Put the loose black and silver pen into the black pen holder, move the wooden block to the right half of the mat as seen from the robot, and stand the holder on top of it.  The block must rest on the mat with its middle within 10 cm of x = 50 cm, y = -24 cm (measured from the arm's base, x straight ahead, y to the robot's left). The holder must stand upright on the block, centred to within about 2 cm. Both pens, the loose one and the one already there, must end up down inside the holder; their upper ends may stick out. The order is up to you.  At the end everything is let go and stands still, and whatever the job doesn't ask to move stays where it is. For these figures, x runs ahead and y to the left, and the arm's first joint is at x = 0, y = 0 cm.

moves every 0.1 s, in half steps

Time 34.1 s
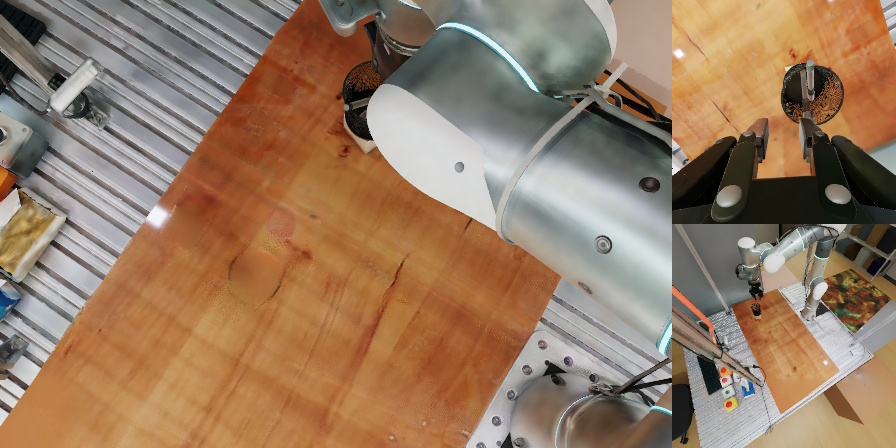C580 R519703327499600503546503411026e588572228

hold
hold
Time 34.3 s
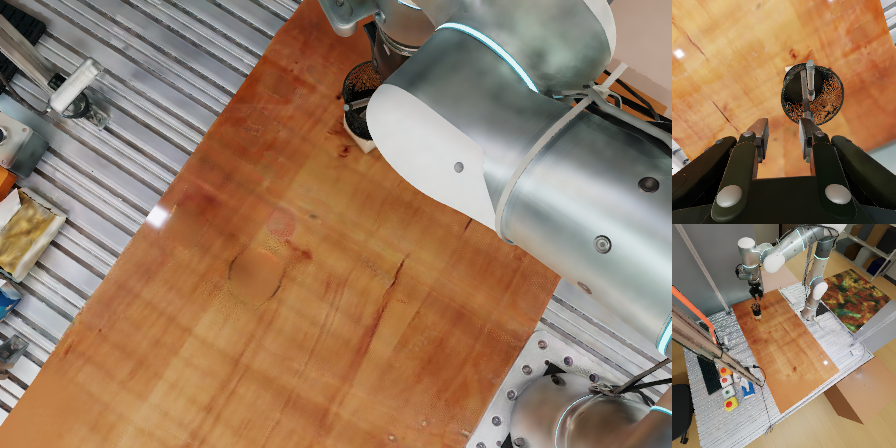C580 R519704327499600503546503411026e588572228

hold
hold
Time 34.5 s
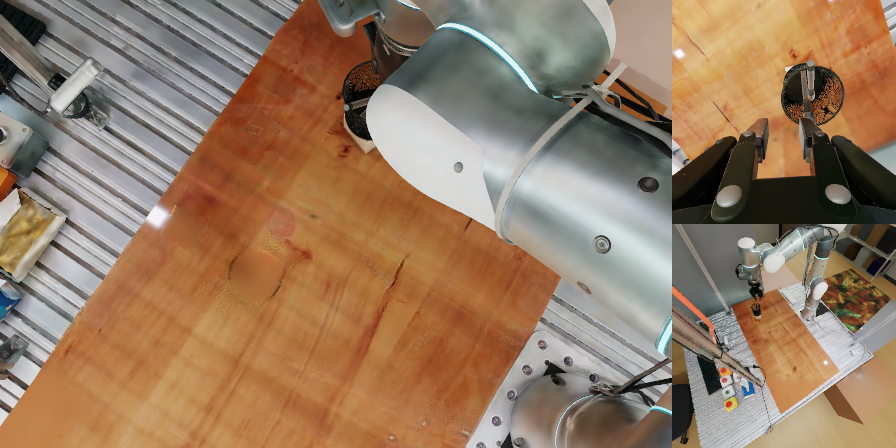C580 R519704327499600502546503411026e588572228

hold
hold
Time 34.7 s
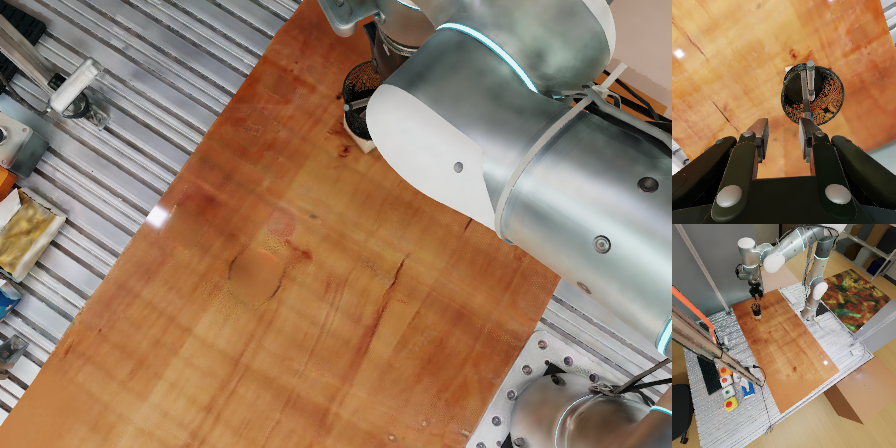C580 R519704327499600502546503411026e588572228

hold
hold
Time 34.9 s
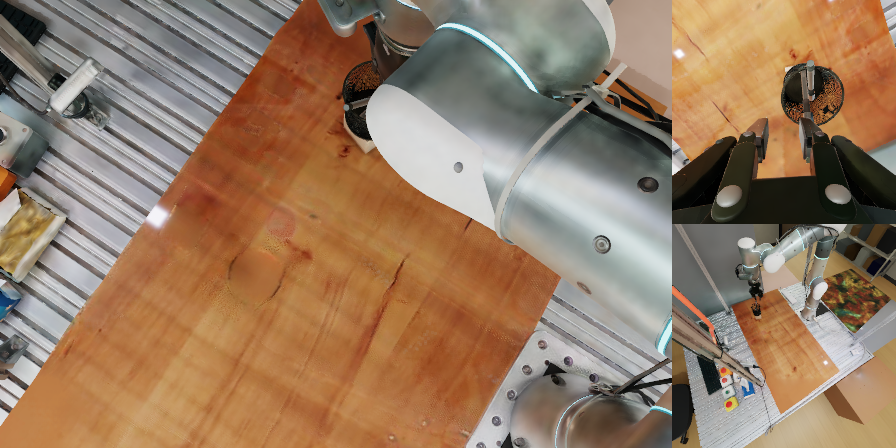C580 R519704327499600503546503411026e588572228

done
